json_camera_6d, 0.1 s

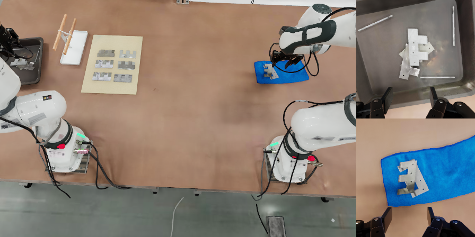R 523 -272 1136, -1 38 93, 99 12 -3, 62. L -832 -348 1148, 1 35 94, 2 -94 35, 64. Camera 1067, 2 -37 -93
{"right": {"position": [0.523, -0.272, 1.136], "rotation": [0.128, -0.917, 0.377, 0.992, 0.124, -0.035], "gripper": 0.062}, "left": {"position": [-0.832, -0.348, 1.148], "rotation": [-1.000, -0.011, 0.014, 0.016, -0.936, 0.352], "gripper": 0.064}}

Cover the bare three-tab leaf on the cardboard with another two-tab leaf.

{"right": {"position": [0.523, -0.272, 1.136], "rotation": [0.128, -0.917, 0.377, 0.992, 0.124, -0.035], "gripper": 0.063}, "left": {"position": [-0.842, -0.345, 1.146], "rotation": [-1.000, -0.029, -0.008, 0.024, -0.926, 0.376], "gripper": 0.063}}
